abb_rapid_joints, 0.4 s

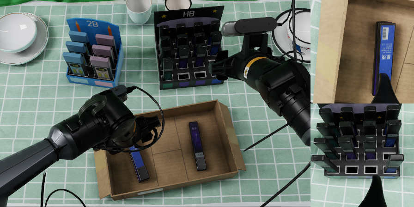R joints 25 84 -68 -13 39 24, 383 -157 215, 64 14 -76, 15 -99 -6, 61. L joints -47 93 -69 3 62 -70, 232 62 111, 10 -8 -99, 35 -93 12, 43. Camera 4 -2 851, 39 2 -92, 1 -100 -1
T_ROB_R: MoveAbsJ [24.9,84.2,-67.8,-13.4,38.6,24.3], vmax, fine, tool0;
T_ROB_R: g_MoveTo 60.5;
T_ROB_L: MoveAbsJ [-46.9,93.2,-68.6,3.4,61.6,-70.1], vmax, fine, tool0;
T_ROB_L: g_MoveTo 42.8;

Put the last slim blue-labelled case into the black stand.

T_ROB_R: g_MoveTo 61.4;
T_ROB_L: MoveAbsJ [-45.4,103.0,-68.6,2.5,59.0,-68.1], vmax, fine, tool0;
T_ROB_L: g_MoveTo 43.0;
